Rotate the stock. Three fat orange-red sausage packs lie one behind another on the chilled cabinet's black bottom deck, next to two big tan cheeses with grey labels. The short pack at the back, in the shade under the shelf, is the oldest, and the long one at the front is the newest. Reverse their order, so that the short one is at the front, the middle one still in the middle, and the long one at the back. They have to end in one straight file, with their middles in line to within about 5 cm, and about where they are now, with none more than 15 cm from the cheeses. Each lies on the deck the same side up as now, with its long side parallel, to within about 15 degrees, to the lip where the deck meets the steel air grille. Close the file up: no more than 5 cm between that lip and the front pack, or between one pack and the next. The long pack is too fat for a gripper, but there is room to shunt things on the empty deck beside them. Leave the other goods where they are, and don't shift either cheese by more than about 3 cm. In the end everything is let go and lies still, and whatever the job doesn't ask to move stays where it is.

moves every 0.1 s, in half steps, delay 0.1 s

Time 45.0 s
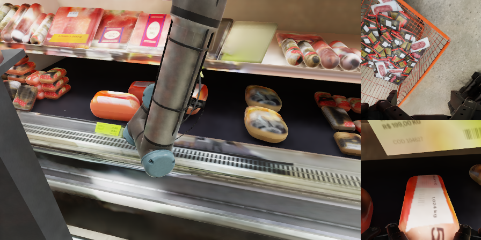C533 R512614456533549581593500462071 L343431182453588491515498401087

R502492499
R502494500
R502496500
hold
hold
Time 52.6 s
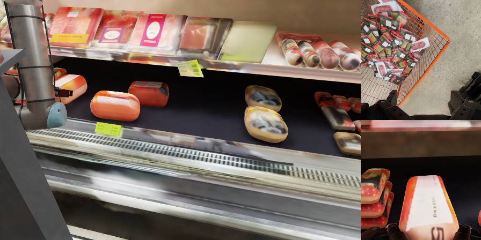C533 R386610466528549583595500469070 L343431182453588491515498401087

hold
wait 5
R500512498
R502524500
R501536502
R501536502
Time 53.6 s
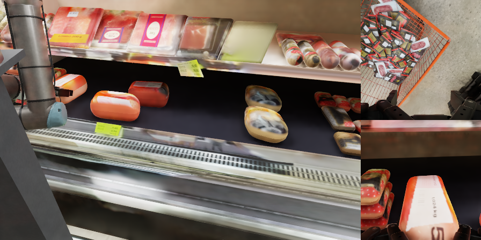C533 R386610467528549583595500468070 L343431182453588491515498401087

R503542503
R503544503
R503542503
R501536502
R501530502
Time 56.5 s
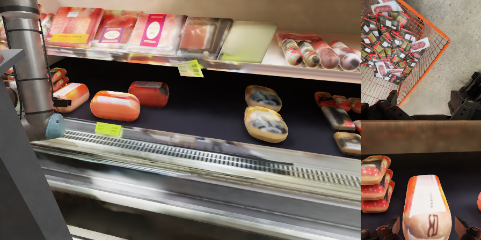C533 R384617460528548583595500468088 L343431182453588491515498401087

R491472461
R493468461
R494466464
R496462464
R498460467
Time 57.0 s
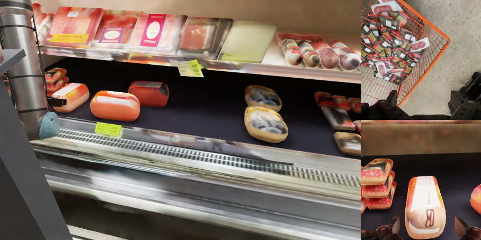C533 R383613455528548583595500468088 L343431182453588491515498401087

R499460467
R500468475
R500468475
R500468473
R501464471
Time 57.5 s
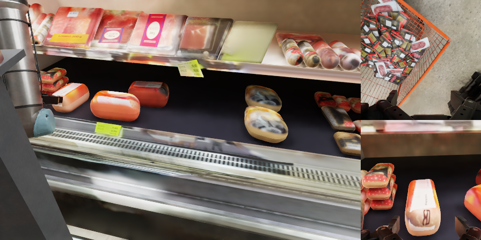C533 R383608450528548583595500468088 L343431182453588491515498401087

R501462469
R501460469
R500468475
R500476484
R500484490
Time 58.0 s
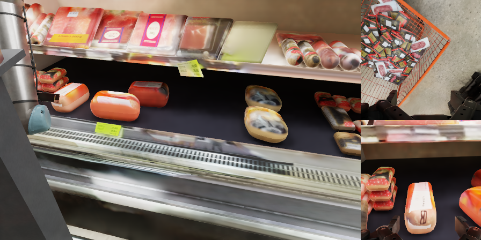C533 R383603447528548583595500468088 L343431182453588491515498401087

R501490494
R501494496
R500496498
hold
hold
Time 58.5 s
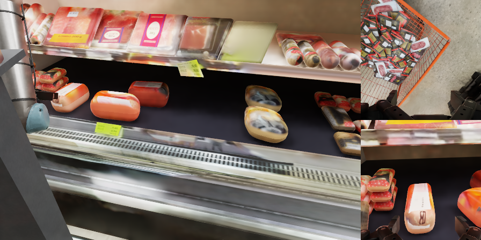C533 R383601445528548583595500468088 L343431182453588491515498401087

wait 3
R509504504497504503500
R534510514489516512500
R571520521478534526500
R613528518466556539500
R647532505457576552500
R667534481453590559500
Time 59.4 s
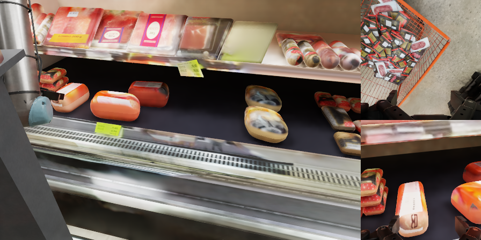C533 R390603447533557575590505457088 L343431182453588491515498401087

R669530455453598559500
R650524436459594554500
R615516437468578542500
R575510450479554528500
R543506467488532518500
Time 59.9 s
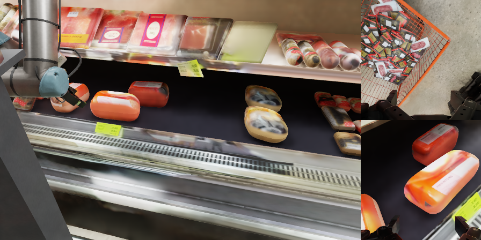C533 R413607442540581543559513420088 L343431182453588491515498401087

R523502481494516509500
R511502490497508505500
R505500495
hold
hold
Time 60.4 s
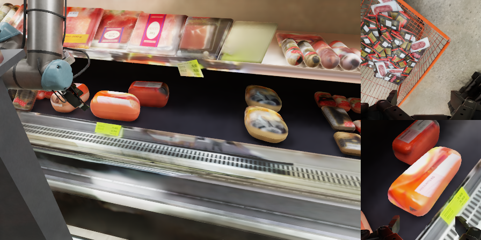C533 R417608439540585535549513414088 L343431182453588491515498401087

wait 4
R498510508
R498520516
R499528522
R498530524
R500532527
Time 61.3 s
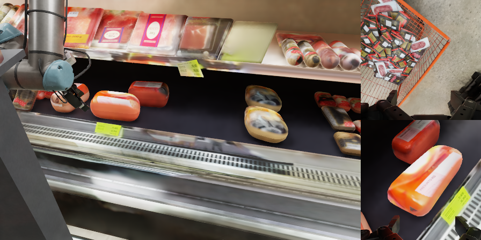C533 R417609440539585535549513414088 L343431182453588491515498401087

R500534527
R499538529
R500532527
R500534527
R499534529
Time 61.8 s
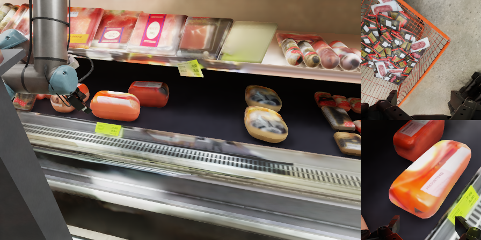C533 R417614444539585535549513414088 L343431182453588491515498401087

R501538531
R500532527
R510528527
R518520527
R527516527
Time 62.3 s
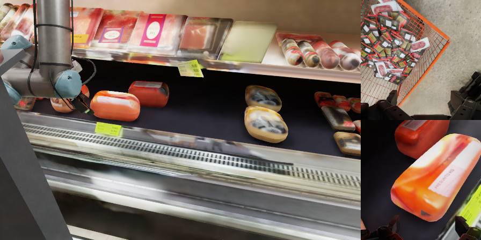C533 R417618448540585535549513414088 L343431182453588491515498401087

R534512520
R540508511
R545506502
R548504497500498500500
R548502495
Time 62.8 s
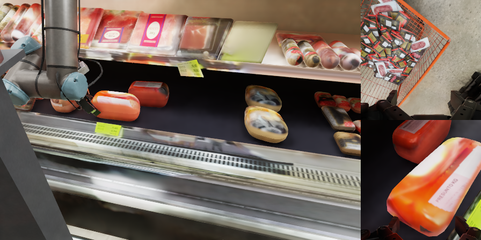C533 R422620450539585535549513414088 L343431182453588491515498401087

R551502491
R550502487
R548502487500498500500
R548502487
R548502487
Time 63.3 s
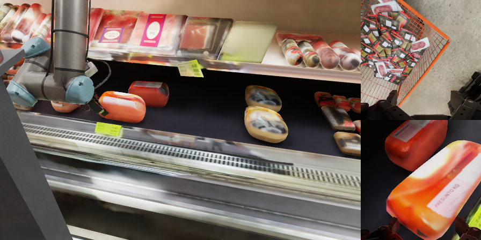C533 R429620450539585535550513414088 L343431182453588491515498401087

R548502487
R548502487
R548502487500498500500
R548502487
R551502485
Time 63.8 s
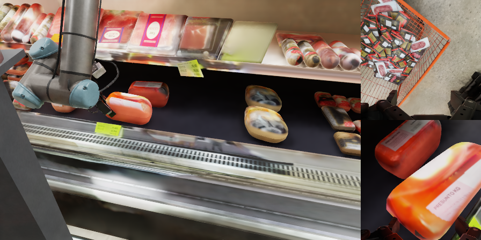C533 R436620448539585536551513415088 L343431182453588491515498401087

R548502487
R548502487
R548502487500498500500
R548502487
R548502487
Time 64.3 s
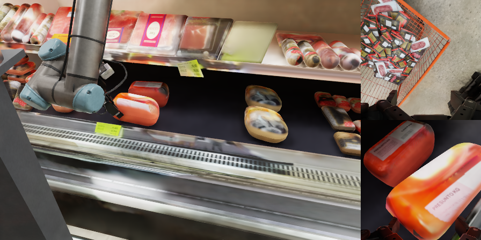C533 R444620446538585536551513415088 L343431182453588491515498401087

R548502487
R548502487500498500500
R548502487
R548502487
R548502487
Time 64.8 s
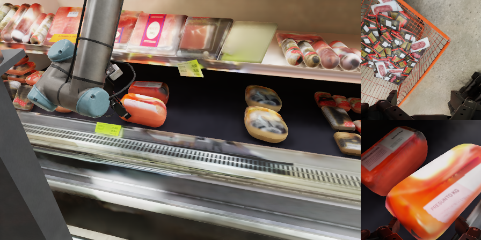C533 R451620445538585537552513416088 L343431182453588491515498401087

R548502487498498500500
R548502487
R548502487
R548502487
R548502487500498500500
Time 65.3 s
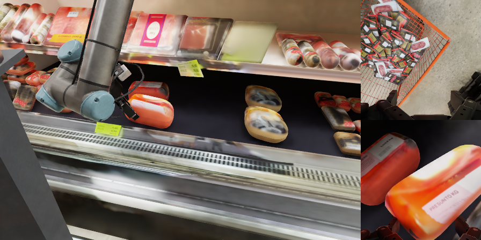C533 R458620443538585537553513416088 L343431182453588491515498401087

R548502487
R546502486
R548502487
R548502487
R548502487500498500500
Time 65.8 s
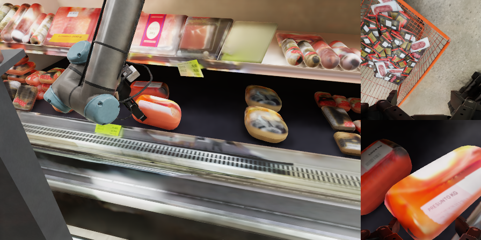C533 R465620442537585537554513417088 L343431182453588491515498401087

R550504487
R550502489
R552502489
R552502489500498498500
R551502491
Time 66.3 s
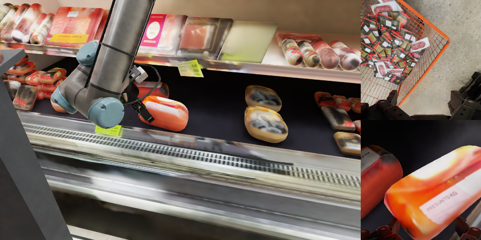C533 R472620440536585538555513417088 L343431182453588491515498401087

R553500492
R553500492
R553500492
R553500492500498500500
R553500492
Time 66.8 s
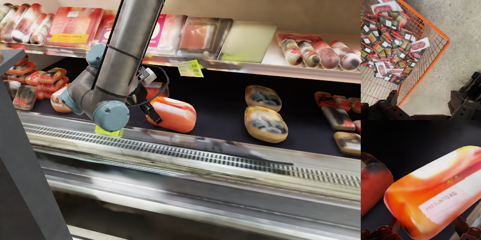C533 R479620438536585538555513418088 L343431182453588491515498401087

R555500492
R555500492
R553500492
R553500492500498498500
R553498492
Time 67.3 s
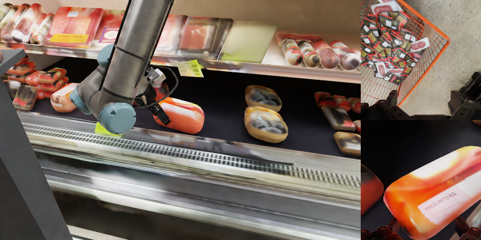C533 R486620437536585538556513418088 L343431182453588491515498401087

R553498492
R555498492
R555498492
R555500492500498498500
R555500492
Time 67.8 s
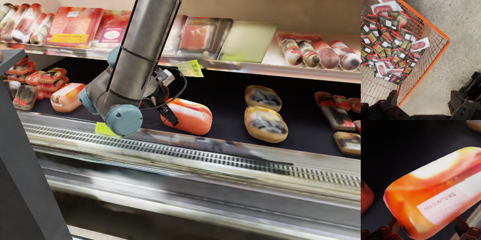C533 R493620435536585539557513419088 L343431182453588491515498401087

R553500492
R545500494
R536500494
R520498486
R507496479500498498500
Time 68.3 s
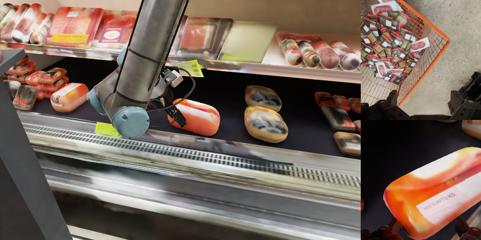C533 R499620434535585539558513419088 L343431182453588491515498401087

R495494470
R484494463502496499500
R477496458
R479498466
R489498469506488491500
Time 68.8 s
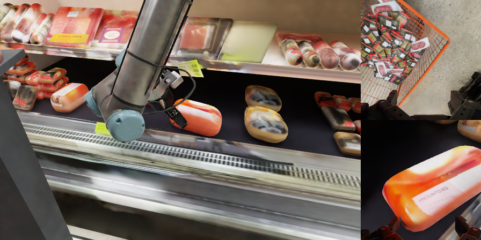C533 R499619430536584540559513420088 L343431182453588491515498401087

R497500470511478486500
R507500471517470479500
R511500472520462474500
R515500473523458472500
R518500474524456469500
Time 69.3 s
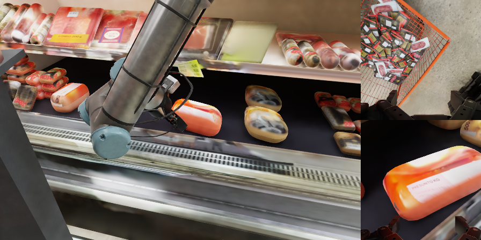C533 R498619425536579549568513428088 L343431182453588491515498401087

R522500474526456469500
R522500476526456469500
R519500482520466476500
R518500484518470477500
R520502486517472481500
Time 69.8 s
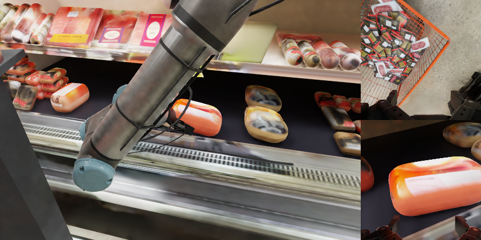C533 R501619422534567566584510447088 L343431182453588491515498401087

R520502486516474483500
R517504490513478487500
R517504490513480489500
R516504491511482488500
R516504493511484490500
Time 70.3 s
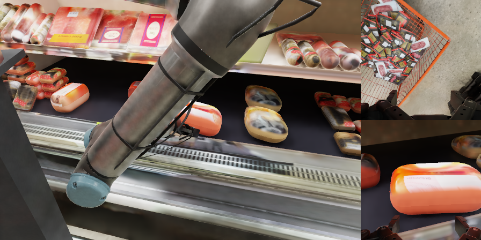C533 R504619420530559575591507459088 L343431182453588491515498401087

R516504493511484490500
R516504493510486492500
R515504495508486492500
R514504495508490494500
R511504496505490495500
